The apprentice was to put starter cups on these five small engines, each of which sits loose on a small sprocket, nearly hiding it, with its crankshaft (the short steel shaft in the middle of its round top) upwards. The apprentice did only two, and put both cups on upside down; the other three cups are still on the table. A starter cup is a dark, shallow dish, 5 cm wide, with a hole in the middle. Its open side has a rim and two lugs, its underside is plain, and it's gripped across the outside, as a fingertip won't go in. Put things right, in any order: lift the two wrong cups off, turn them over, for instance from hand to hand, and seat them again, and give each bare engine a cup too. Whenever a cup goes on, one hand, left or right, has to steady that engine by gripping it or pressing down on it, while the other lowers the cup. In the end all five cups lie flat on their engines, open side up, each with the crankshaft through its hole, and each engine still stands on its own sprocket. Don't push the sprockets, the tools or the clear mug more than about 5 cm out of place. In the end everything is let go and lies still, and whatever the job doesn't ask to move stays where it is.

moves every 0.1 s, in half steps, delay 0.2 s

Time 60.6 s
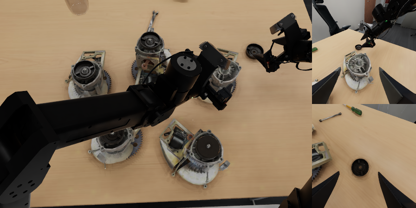C565 R581665375453568556578502563087 L538641340574537557561500421086

R493488511508496504500 L500498503
R495488509508496504500
R495488509508496504500 L500498503
R495488509505496504500 L498498504
R495488509505496504500 L500496503
R493490508507496502500
R493490508508496504500
R495490509508496504500
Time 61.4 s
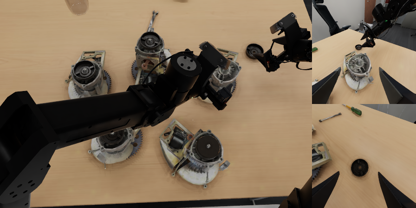C565 R581664375453568556578502563087 L538641340574537557561500421086

R495488509508496504500
R495488509508496504500
R495488509508496504500
R486502518508496504491 L509518511
R478516527505496504491 L519538521
R475524530505496504494 L519552521
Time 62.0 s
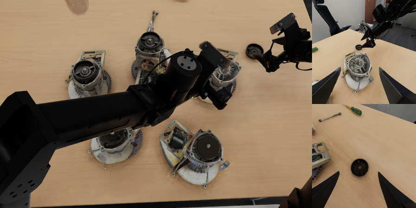C565 R580666376453567557578502563082 L539642341574536557561500421086

R478522527507496502500 L516548518
R487512525510496503500 L513534513
R492508522510498503500 L509526508
R492502516508498504500 L505518504
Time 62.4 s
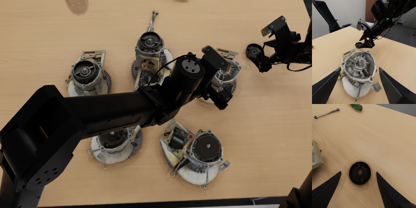C565 R578672378452568556578503563079 L541651344573537558562500421086

R494498512508496504500 L503512500
R495496509507496502500 L502504499
R495494509507496502500
R495492509508496504500 L500504497
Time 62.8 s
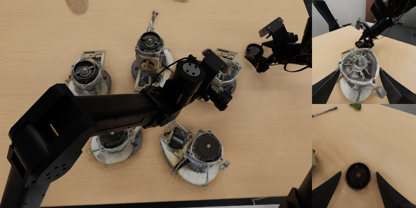C565 R577673379452568556578503563079 L542653345573536558562500422086

R493492508508496504500 L500504497
R493490508507496502500 L499504498
R493490508507496502500 L499504498
R495490509507496502500 L500504497
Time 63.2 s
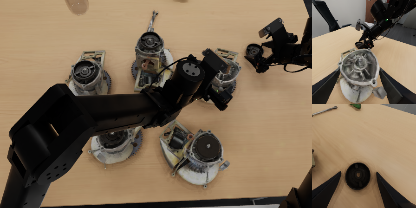C565 R577674379453568557578502562079 L542653345573536558562500422086

R493490508506496505500 L500504497
R493490508506496505500 L500504497
R495488509508496504500 L499504498
R493488508508496504500 L499504498
R493488508508496504500 L500504497
R493488508505496504500 L500504497
R493486511508494504500 L500504497
R495488509508496504500 L499504498
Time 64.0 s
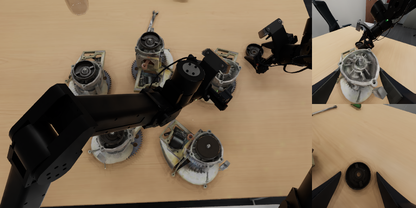C565 R577674379453568556578502562079 L542653345573536558562500422086

R495488509508496504500 L499504498
R493488511508496504500 L500504497
R492488509506494505460 L500502497500500500466
R493488508505496504460 L500502497500500500466
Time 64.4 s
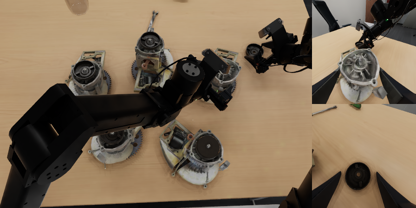C565 R578674379453568557578502562079 L542653345573536558562500422086

R493488508505496504460 L500502500500500500478
R493488508507496502460 L498502501500498500485
R493488508508496504460 L498502501500498500485
R493488508508496504460 L497502502500498500485
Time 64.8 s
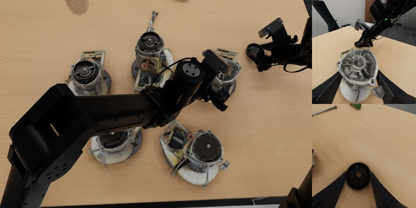C565 R577674379453568556578502562054 L542653345574536557561500421069

R495488509507496502490 L497502502
R493490508507496502490
R493490508507496502490
R495488509507496502490
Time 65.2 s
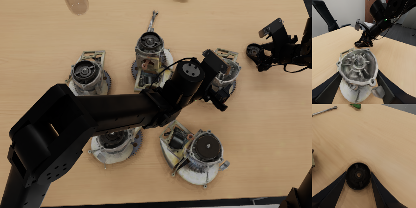C565 R577674379453567557578502562054 L542653344574536557561500421069

R495488509507496502490
R493488508507496502490
R493488508507496502490
R493490508505496504490
R493490508505496504490
R493466508507496502490
R493442508507496502490
R491398505508492504490
R488364504511490504490
